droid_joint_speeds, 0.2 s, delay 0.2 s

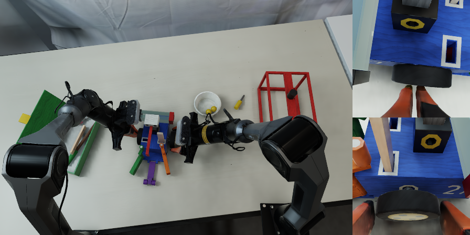R joints 29 115 -43 -67 -37 27, 282 -4 32, 20 73 -65, 97 -24 3, 57. L joints -3 118 -70 -37 58 111, 320 128 39, -15 -45 -88, -98 15 9, 0. Camera 9 -5 867, 39 -1 -92, -12 -99 -4

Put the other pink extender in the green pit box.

[0.06, -0.01, -0.05, 0.00, 0.03, 0.06, 0.84, -0.01, 0.00, -0.01, 0.00, 0.01, -0.01, 1.00]
